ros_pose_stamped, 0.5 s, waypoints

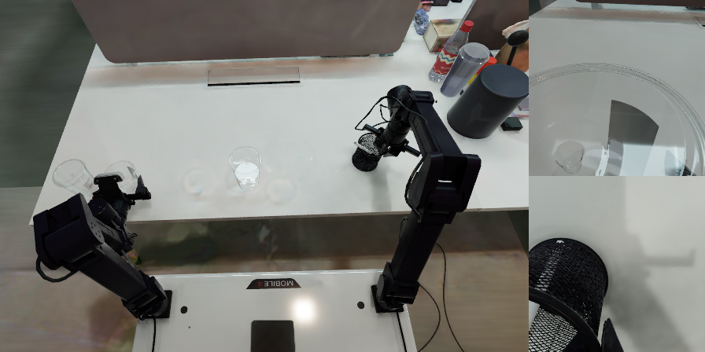R 406 -358 82, 7 -6 -100, -63 -78 0, 5. L 350 438 64, 96 11 -25, 11 -99 -1, 87. Camera -101 2 866, 49 1 -87, -2 -100 -2
right_pose: {position: {x: 0.4062, y: -0.3584, z: 0.0821}, orientation: {x: 0.941, y: -0.334, z: 0.043, w: 0.014}}
right_gripper: {position: 0.0055}
left_pose: {position: {x: 0.3501, y: 0.4381, z: 0.0638}, orientation: {x: -0.789, y: -0.042, z: -0.612, w: 0.039}}
left_gripper: {position: 0.0873}

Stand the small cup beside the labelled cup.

right_pose: {position: {x: 0.4058, y: -0.3580, z: 0.0821}, orientation: {x: 0.942, y: -0.334, z: 0.039, w: 0.017}}
right_gripper: {position: 0.0000}
left_pose: {position: {x: 0.3197, y: 0.4325, z: 0.0586}, orientation: {x: -0.798, y: -0.046, z: -0.600, w: 0.028}}
left_gripper: {position: 0.0876}
